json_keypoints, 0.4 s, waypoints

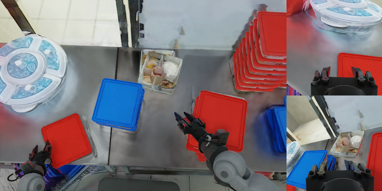R 471 -162 305, 73 45 -51, 25 -88 -41, 47. L 360 476 54, 72 29 -63, 49 -85 17, 59. Camera 117 -35 1261, 41 3 -91, 7 -100 0
{"right": {"points": [383.6, -215.7, 367.0, 462.8, -132.4, 318.9, 479.5, -190.9, 291.5]}, "left": {"points": [273.3, 441.0, 129.5, 379.3, 442.6, 60.8, 340.5, 509.7, 47.5]}}

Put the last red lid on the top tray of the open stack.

{"right": {"points": [379.0, -160.9, 343.1, 452.4, -76.2, 293.1, 470.8, -119.3, 273.2]}, "left": {"points": [273.2, 440.9, 129.5, 379.0, 442.7, 60.7, 340.4, 509.4, 47.6]}}
